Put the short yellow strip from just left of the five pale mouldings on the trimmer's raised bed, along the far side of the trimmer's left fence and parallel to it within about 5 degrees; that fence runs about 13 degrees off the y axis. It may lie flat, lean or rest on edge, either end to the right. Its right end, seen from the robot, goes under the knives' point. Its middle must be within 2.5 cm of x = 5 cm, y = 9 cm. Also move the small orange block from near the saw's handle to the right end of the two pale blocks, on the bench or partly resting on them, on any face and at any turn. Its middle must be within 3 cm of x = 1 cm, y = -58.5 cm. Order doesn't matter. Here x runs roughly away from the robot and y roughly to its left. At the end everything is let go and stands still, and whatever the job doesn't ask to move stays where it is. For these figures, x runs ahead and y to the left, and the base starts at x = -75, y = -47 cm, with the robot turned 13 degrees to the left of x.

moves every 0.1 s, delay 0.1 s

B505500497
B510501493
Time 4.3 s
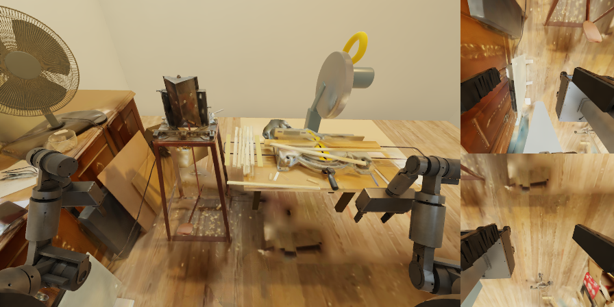C541 R636678356503600500600497499096e642659302 L364673357501600502600499503096e362659306 E500541

B515501490
B519502488
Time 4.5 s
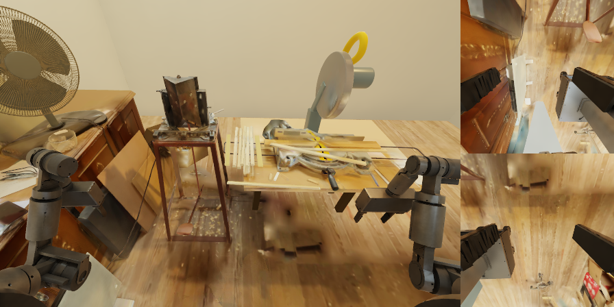C541 R636678356503600500600497498096e642659302 L364673358501600502600499503096e362659307 E500541

B521502486
B521503485
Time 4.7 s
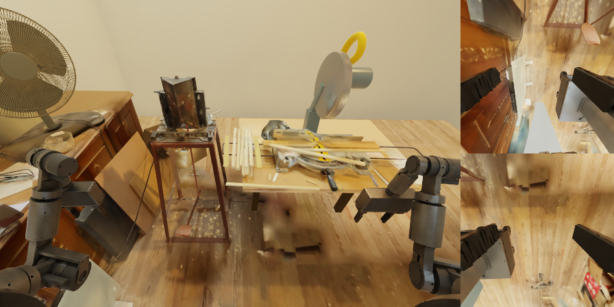C542 R637679352503600500600497497096e642660298 L365674358501600502600499501096e363660307 E500541

B521503485
B521503485
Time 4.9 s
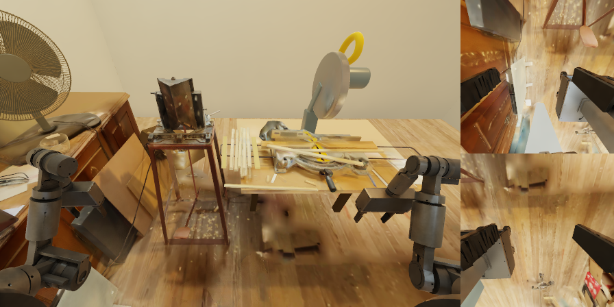C541 R636676354503600500600497498096e642656300 L364670357501600502600499503096e362656306 E500541

B521503485
B521503485
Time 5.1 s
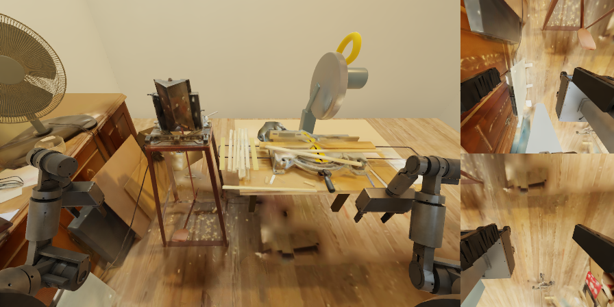C542 R638679353503600500600497497096e643659298 L366673358501600502600499502096e363659307 E500541

B521504485
B521504485
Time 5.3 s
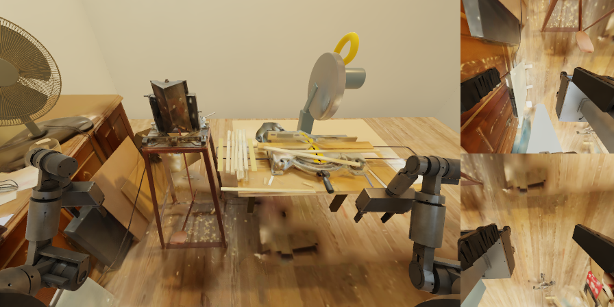C542 R640681354503600500600497497096e646661300 L369675358501600502600499502096e366661307 E500541

B521504484
B521504484
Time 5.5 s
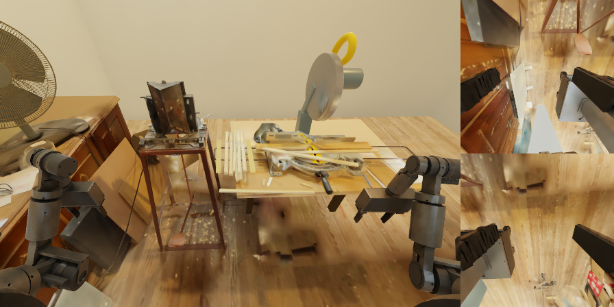C542 R633678350503600500600497498096e639658296 L362672354501600502600499502096e359658303 E500541

B521504484
B521503485
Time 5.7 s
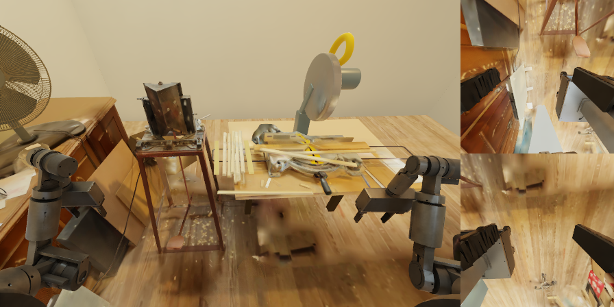C542 R638684351503600500600497497096e643664297 L366678356501600502600499502096e363664305 E500541

B521503485
B521503485
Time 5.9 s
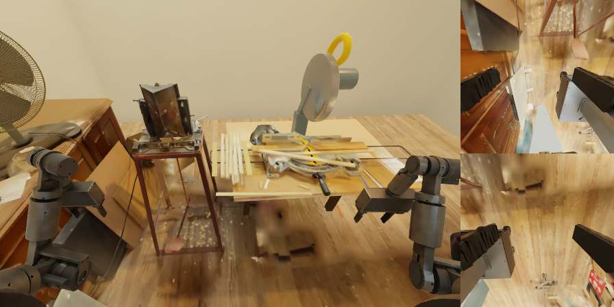C542 R638679354503600500600497498096e644659300 L366673357501600502600499502096e364659306 E500541

B521503485
B521503484
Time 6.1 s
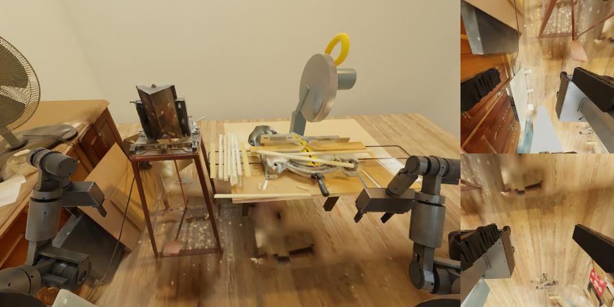C541 R638676353503600500600497498096e644656299 L367670356501600502600499503096e365656305 E500541

B521503484
B521503484
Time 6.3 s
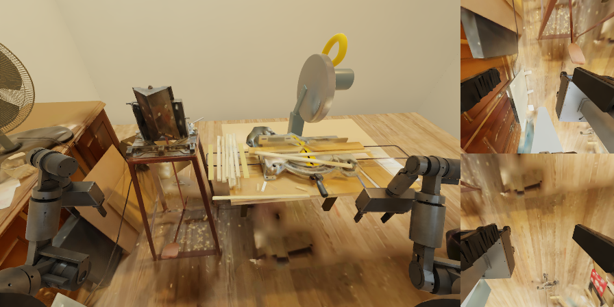C542 R637682355503600500600497498096e643662301 L365676358501600502600499502096e363662307 E500541

B521503485
B521503485
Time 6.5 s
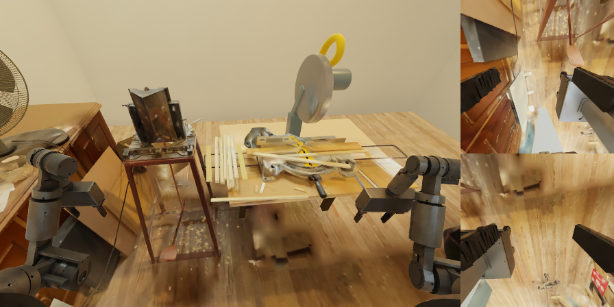C541 R636680352503600500600497498096e642660298 L364674355501600502600499503096e362660304 E500541

B521503485
B517503488
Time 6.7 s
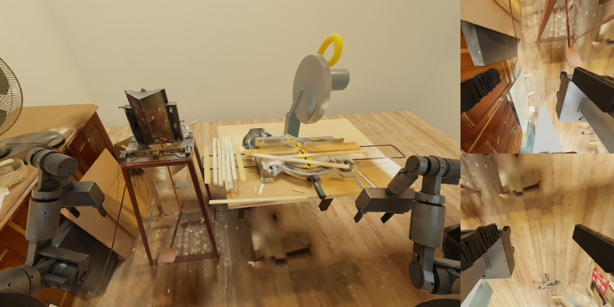C542 R637680353503600500600497497096e642660298 L365675357501600502600499502096e363661306 E500541

B512502492
B507501495
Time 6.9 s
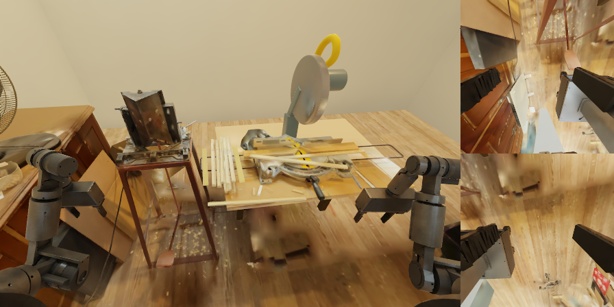C542 R637680353503600500600497497096e642660298 L365675357501600502600499502096e363661305 E500541

hold
hold
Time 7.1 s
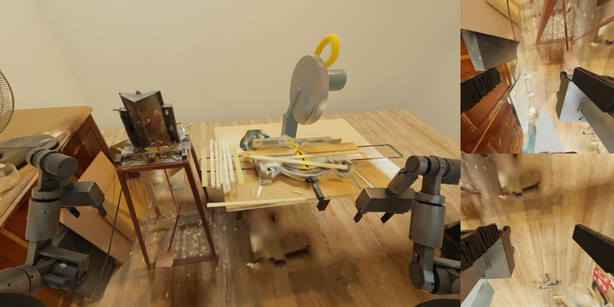C542 R639682353503600500600497498096e645663299 L368677356501600502600499502096e365663305 E500541

hold
hold
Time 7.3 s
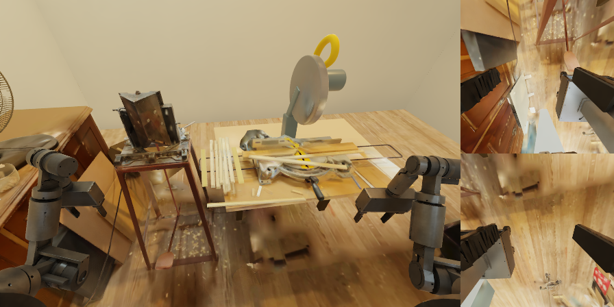C542 R639682353503600500600497498096e645663299 L368677356501600502600499502096e366662305 E500541

hold
L508501505e505499502
L531503519501499500500e518497509
L561505536502498499500e534493518
